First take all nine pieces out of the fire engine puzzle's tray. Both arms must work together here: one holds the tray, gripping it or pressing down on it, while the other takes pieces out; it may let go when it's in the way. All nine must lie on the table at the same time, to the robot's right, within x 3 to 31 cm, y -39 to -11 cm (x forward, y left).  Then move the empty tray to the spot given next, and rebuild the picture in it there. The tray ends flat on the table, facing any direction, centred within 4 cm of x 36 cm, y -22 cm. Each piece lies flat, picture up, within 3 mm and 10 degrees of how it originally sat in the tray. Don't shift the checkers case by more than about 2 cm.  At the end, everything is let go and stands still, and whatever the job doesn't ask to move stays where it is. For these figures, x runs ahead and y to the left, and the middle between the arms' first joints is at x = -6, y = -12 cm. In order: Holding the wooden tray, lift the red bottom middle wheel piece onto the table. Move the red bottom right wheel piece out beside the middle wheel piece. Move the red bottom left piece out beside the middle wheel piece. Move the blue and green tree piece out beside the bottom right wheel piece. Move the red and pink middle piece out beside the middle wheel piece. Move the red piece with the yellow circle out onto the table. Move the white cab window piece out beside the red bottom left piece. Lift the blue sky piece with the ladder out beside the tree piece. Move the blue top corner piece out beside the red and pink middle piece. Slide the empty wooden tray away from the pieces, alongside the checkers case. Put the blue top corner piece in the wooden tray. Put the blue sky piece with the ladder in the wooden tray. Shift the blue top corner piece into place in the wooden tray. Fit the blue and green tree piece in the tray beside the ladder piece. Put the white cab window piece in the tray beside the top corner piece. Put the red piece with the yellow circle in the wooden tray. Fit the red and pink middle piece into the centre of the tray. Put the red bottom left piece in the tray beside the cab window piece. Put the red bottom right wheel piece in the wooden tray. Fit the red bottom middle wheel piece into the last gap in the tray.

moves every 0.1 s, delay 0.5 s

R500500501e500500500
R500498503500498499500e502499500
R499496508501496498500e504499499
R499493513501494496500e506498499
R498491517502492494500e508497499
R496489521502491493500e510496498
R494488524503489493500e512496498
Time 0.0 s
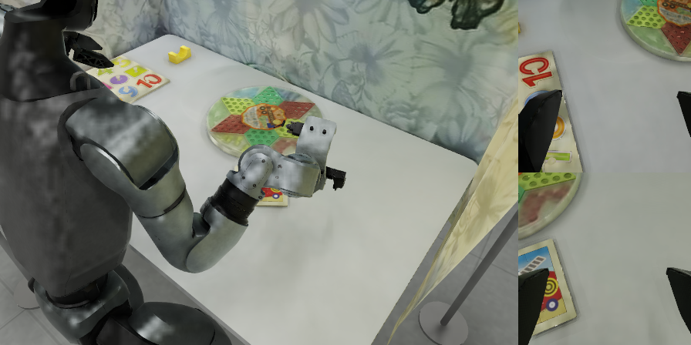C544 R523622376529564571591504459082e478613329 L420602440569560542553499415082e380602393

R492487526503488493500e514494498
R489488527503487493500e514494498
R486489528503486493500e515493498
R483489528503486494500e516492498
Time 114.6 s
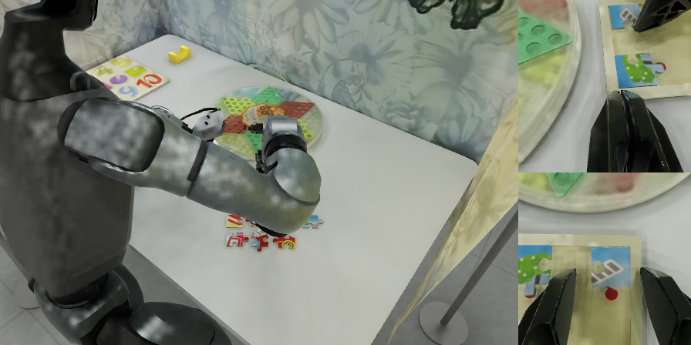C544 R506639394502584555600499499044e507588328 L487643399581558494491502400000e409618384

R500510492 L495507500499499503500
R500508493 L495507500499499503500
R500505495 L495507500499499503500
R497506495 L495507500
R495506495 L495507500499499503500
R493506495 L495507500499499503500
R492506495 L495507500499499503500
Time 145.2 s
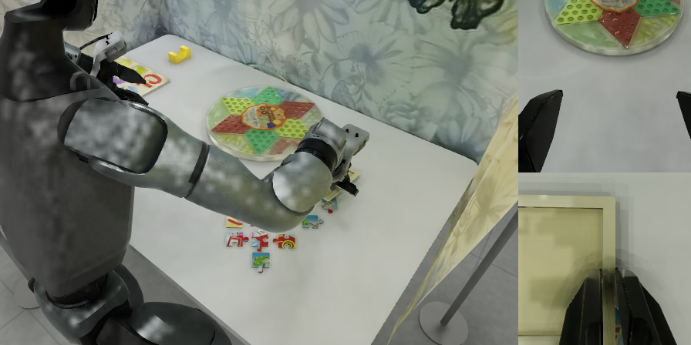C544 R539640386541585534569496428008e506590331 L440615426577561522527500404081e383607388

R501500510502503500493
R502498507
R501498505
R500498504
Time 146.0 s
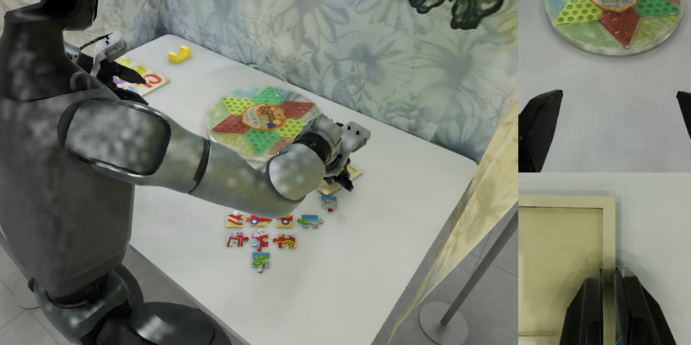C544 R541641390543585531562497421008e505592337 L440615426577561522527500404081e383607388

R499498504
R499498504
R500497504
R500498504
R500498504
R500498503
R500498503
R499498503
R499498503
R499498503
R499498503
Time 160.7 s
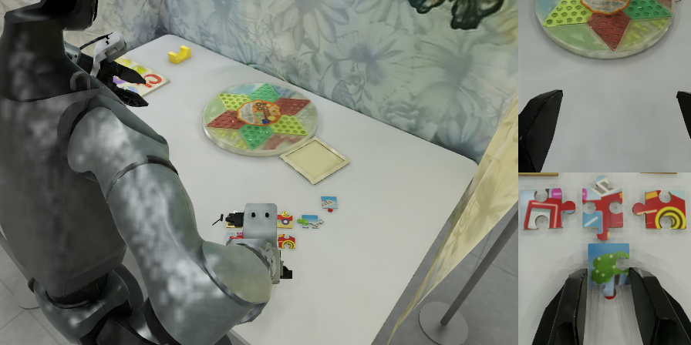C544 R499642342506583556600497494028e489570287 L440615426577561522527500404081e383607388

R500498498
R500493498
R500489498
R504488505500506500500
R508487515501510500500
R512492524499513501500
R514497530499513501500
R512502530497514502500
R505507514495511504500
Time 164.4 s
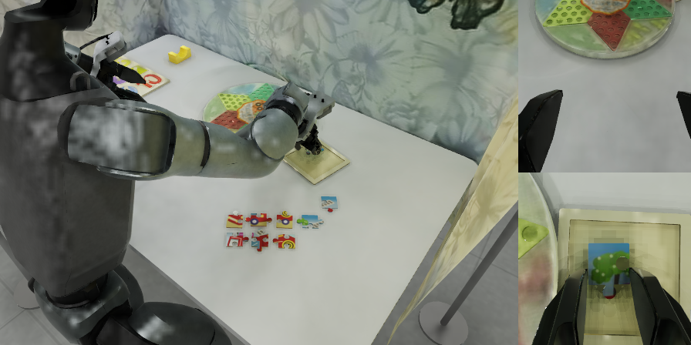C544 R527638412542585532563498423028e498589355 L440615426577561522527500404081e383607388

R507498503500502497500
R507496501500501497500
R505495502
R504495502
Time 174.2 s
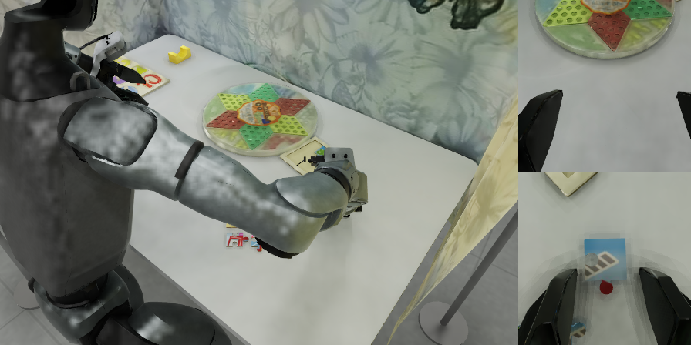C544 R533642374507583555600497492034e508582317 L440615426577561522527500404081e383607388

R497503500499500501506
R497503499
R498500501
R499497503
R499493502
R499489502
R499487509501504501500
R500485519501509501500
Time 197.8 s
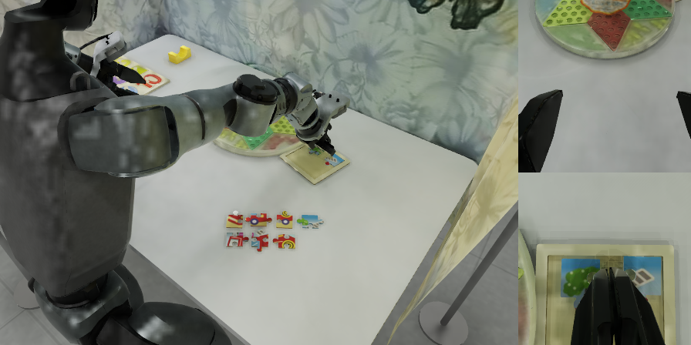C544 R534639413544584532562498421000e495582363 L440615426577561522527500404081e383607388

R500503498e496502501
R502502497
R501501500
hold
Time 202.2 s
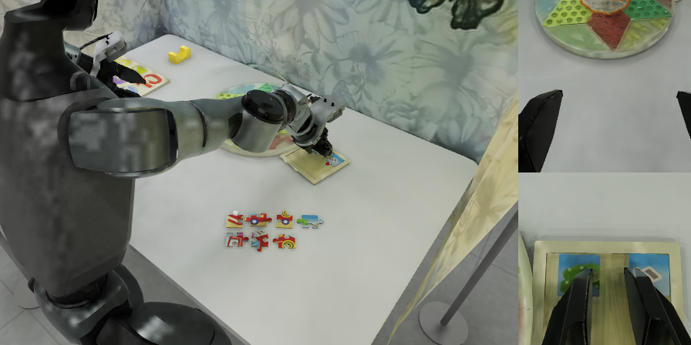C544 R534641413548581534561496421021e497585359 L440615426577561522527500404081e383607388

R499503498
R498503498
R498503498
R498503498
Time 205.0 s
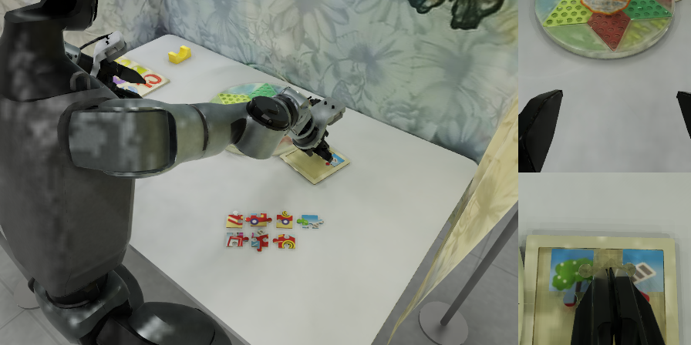C544 R534641411548581534562496422000e499586356 L440615426577561522527500404081e383607388

R499502499
R499502498
R498502499
R498502499
R498502499
R498502499
R498502499
R498502499
R498502499
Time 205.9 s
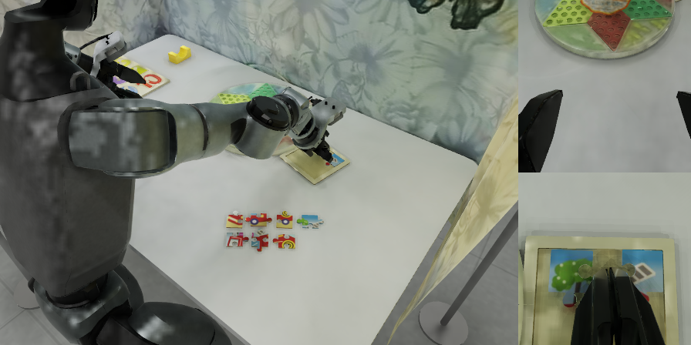C544 R534641411548581534562496421000e499586356 L440615426577561522527500404081e383607388

R499502499
R499502499
R499502498
R499502499
R499502499
R499502499
R499502499
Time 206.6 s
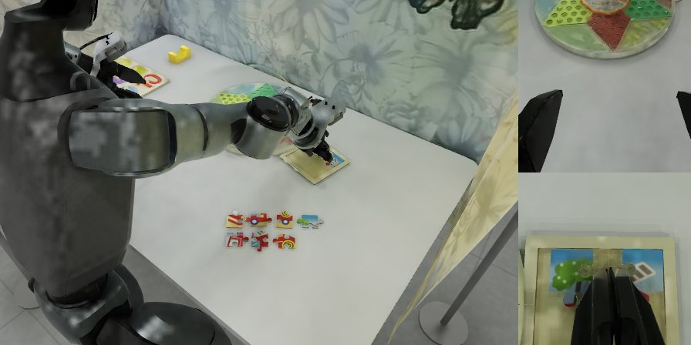C544 R534641411548581534561497421000e499586356 L440615426577561522527500404081e383607388

R499502500499501501514
R499501501500501501509
R499502500499501501511
R498501500499500500505
R499502499499500500511
R499501499499500500508
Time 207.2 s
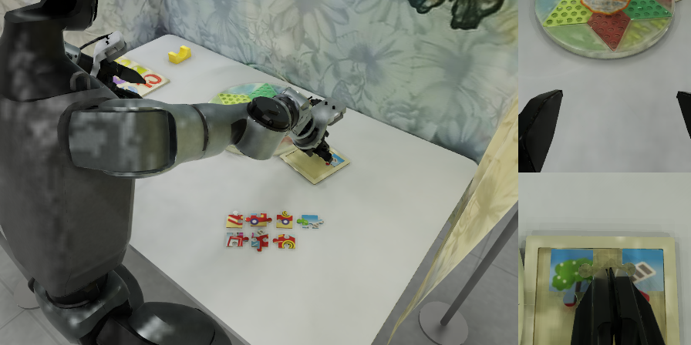C544 R534641411547581534561497421004e499586357 L440615426577561522527500404081e383607388

R500502499
R500502499
R500502498
R500501498
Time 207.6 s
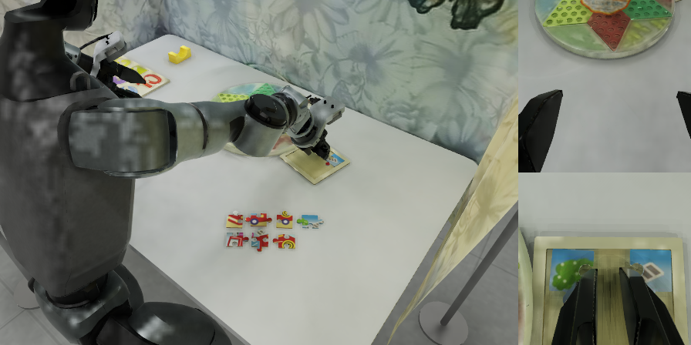C544 R533641412547581534561498421018e498586358 L440615426577561522527500404081e383607388

R499501499
R499502499
R500502499
R500502499
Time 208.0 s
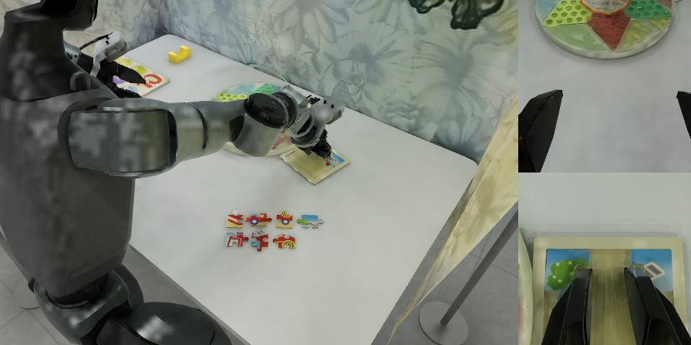C544 R533641412547581534561498421021e498586358 L440615426577561522527500404081e383607388

R500501498
R499501498
R499501499
R499502499
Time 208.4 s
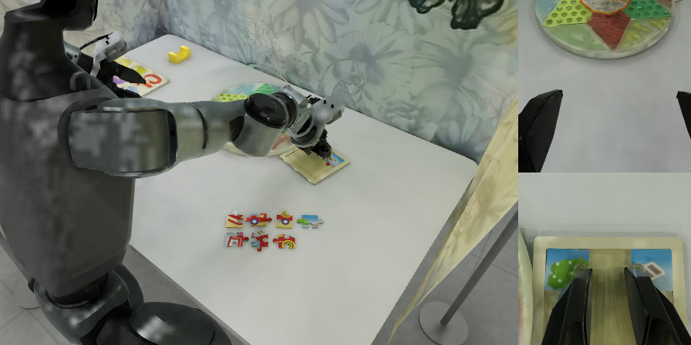C544 R533641412547581534561498421021e498586358 L440615426577561522527500404081e383607388

R500502499
hold
hold
hold
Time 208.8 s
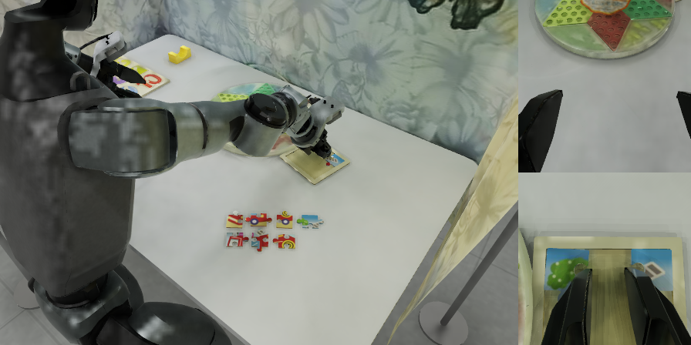C544 R533641412547581534561498421021e498586358 L440615426577561522527500404081e383607388

hold
hold
hold
R500499499
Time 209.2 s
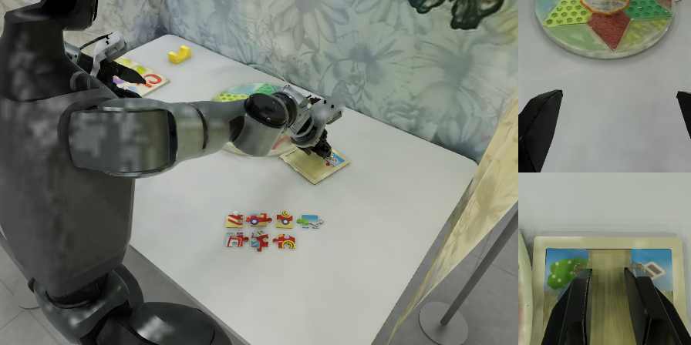C544 R533641412547581534561498421021e498586358 L440615426577561522527500404081e383607388

R501496500
R501490501
R502485502
R504472504498500503522
R505464506495499507522
R504475502495500507511
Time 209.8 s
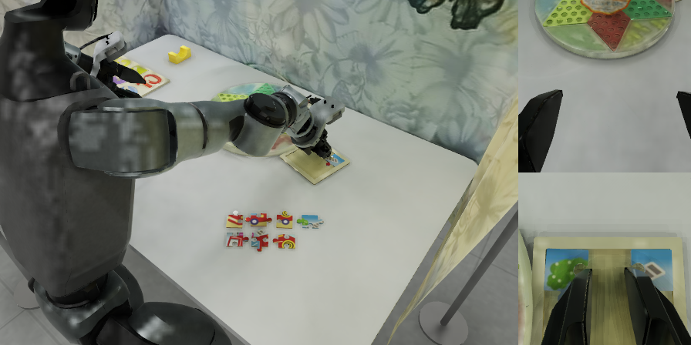C544 R533641412547582533561497421021e498585358 L440615426577561522527500404081e383607388

R505493492495502503500
R509500490497502499500
R506497498
R505496501
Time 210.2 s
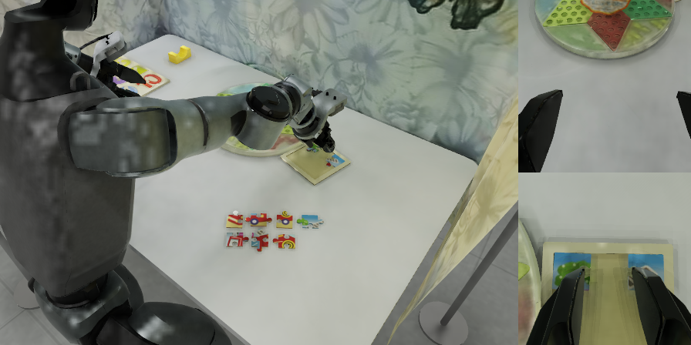C544 R533633415543584533563499422042e498582360 L440615426577561522527500404081e383607388

R504495501
R504495501
R504495501e503499498
R504495501e503499497
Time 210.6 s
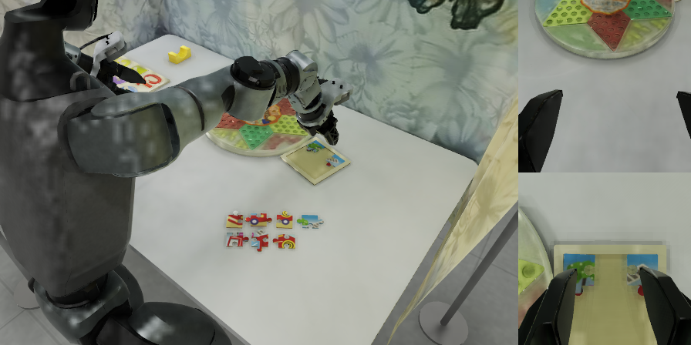C544 R534632413539587529561499421042e495576365 L440615426577561522527500404081e383607388

R504495501e503499497
R503495502
R504497500
R503497500
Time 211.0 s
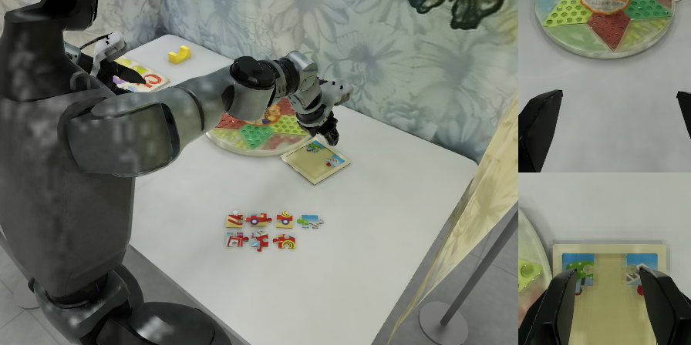C544 R534632413539587529561499421042e495576365 L440615426577561522527500404081e383607388

R503497500
R502497501
R502496502
R502496502
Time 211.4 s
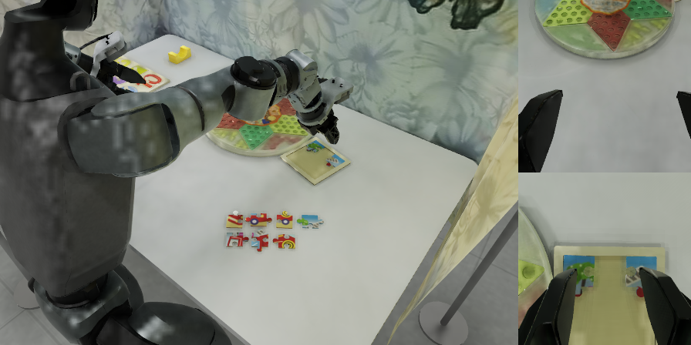C544 R534631413540587529562498421042e495576365 L440615426577561522527500404081e383607388

R503496502
R503496502
R503496502
R503495502e503499498
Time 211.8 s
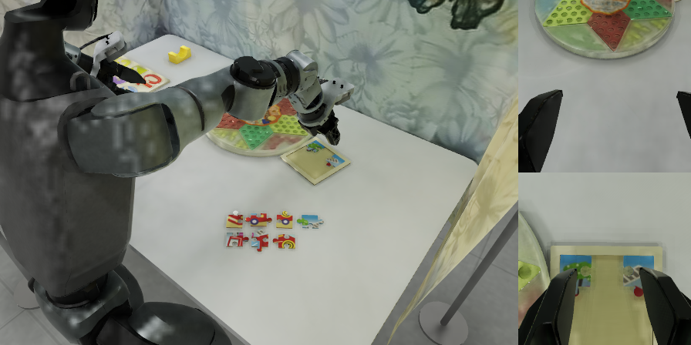C544 R534632413540587529561498421042e495576365 L440615426577561522527500404081e383607388

R503495502e504499497
R502495503
R503497500
R503498500
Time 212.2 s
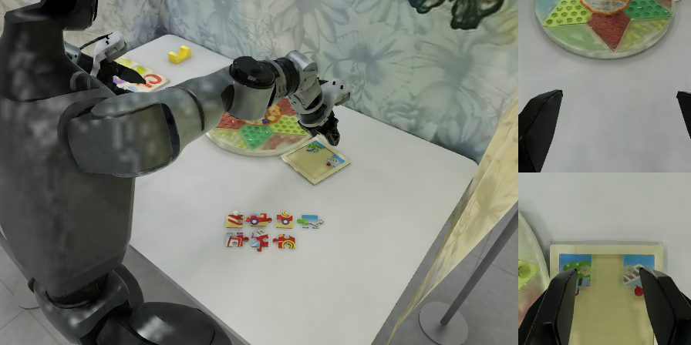C544 R534632412540587529561498421042e495576365 L440615426577561522527500404081e383607388

R503498500
R503497500
R503497501
R503497501
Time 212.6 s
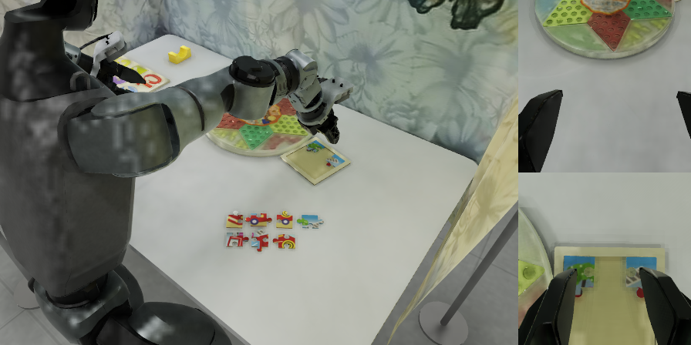C544 R534631413540587530562498421042e495576365 L440615426577561522527500404081e383607388

R503496501e503499497
R503496501e504499497
R503497501
R503497500
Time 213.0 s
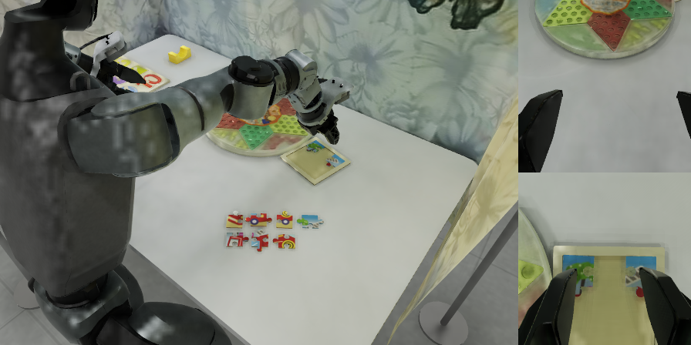C544 R534632413540587529562498421042e495576365 L440615426577561522527500404081e383607388

R503498500
R502498500
R503497500
R503497501
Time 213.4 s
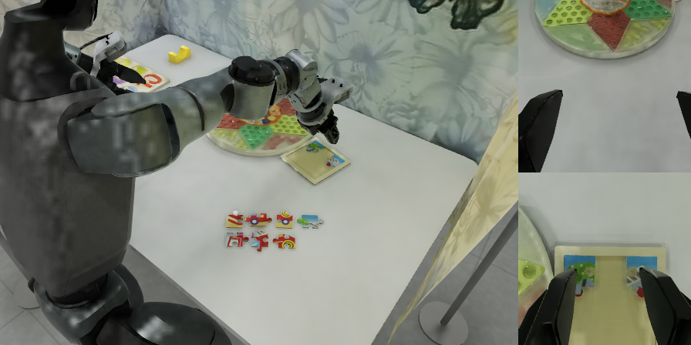C544 R534631413540587530562498421042e495576365 L440615426577561522527500404081e383607388

R503497501
R503497501
R503496501e503500497
R503496501e504499497
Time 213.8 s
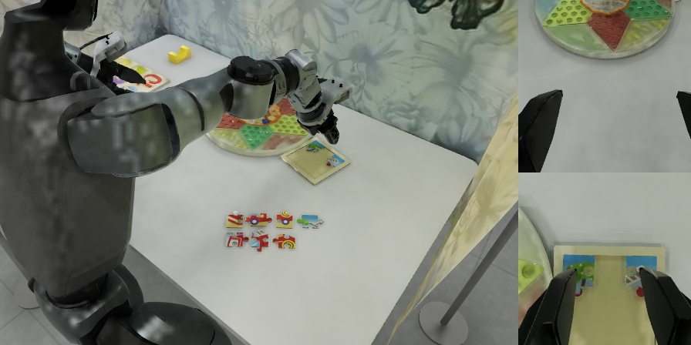C544 R534631413540587529562498421042e495576365 L440615426577561522527500404081e383607388

R503496501
R504497500
R504498499
R503498500
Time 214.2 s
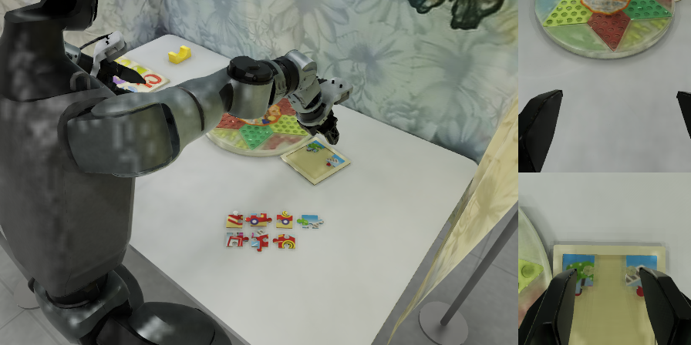C544 R534632413540587529562498421042e495576365 L440615426577561522527500404081e383607388

R503498499e500499500
R505499497499501499500e501500500
R508499494499503499500e501500499
R512500489499505499500e502500498
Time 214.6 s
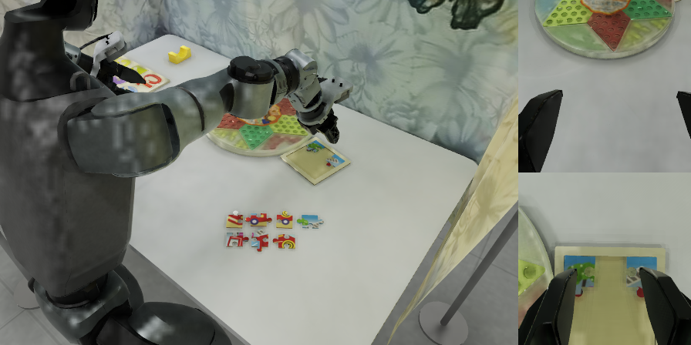C544 R534631413540587529562498422042e495576365 L440615426577561522527500404081e383607388

R515501486499507499500e503501497
R519501481498508498500e504501496
R522500478497509497500e504501496
R524499476498511497500e505501496
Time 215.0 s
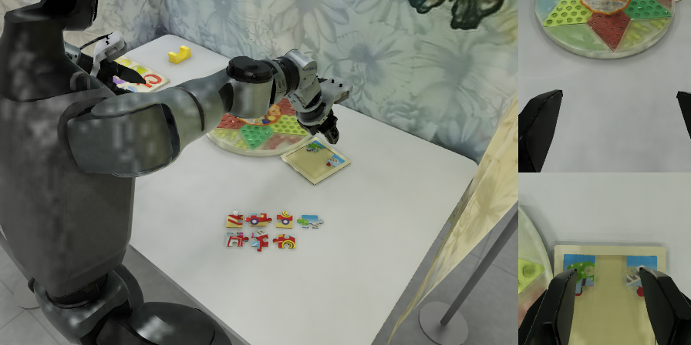C544 R534632413540587529561498421042e495576365 L440615426577561522527500404081e383607388

R525498475498512497500e505502495
R527496474499512497500e505503495
R528494474500512496500e505504494
R528492475500512495500e505505494
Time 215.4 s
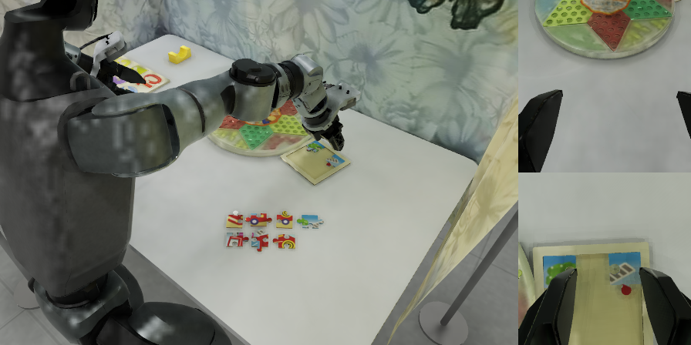C544 R538633408541588525555498416042e496577364 L440615426577561522527500404081e383607388

R529489476501511494500e505505493
R528485480502510494500e506505491
R530480482503510492500e507504491
R528478486503508492500e507503491
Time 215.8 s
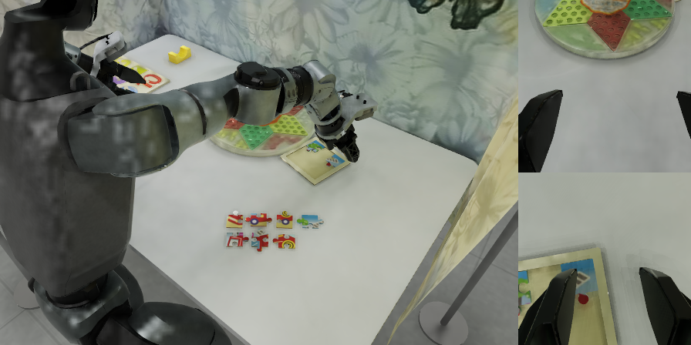C544 R546633400545588517543496410042e497577362 L440615426577561522527500404081e383607388

R527475490504506491500e506503492
R526474493505504490500e505503492
R522474498505502490500e504504493
R520471501505501490500e504503493
